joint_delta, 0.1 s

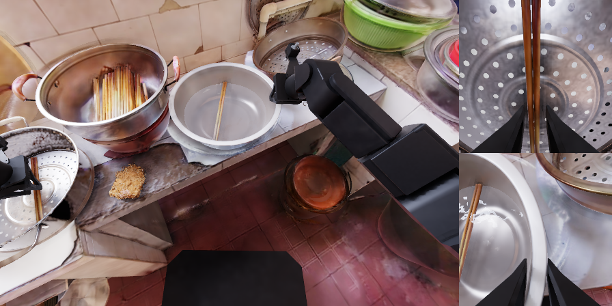R joints -38 21 43 -86 -49 -28 65, 653 -104 93, 46 31 -83, 21 -95 -23, 22. L joints 65 -79 -109 91 117 31 -33, 396 528 24, 5 3 -100, 49 -87 0, 24. Torso joints 60. Base. Camera 217 26 520, 50 0 -86, 1 -100 0

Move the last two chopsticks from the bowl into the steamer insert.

R500500500500500500500497 L500501500499501501500502 B500500500
